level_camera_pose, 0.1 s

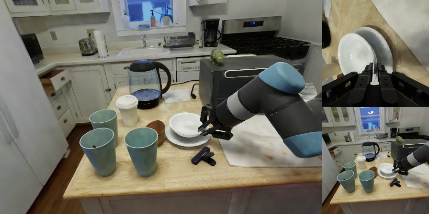R 124 353 467, -44 78 45, 54 63 -56, 9. Camera 409, -3 48 88, 100 6 0
R531588367456578545554563444009

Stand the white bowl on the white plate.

R531590367456578545554563444000
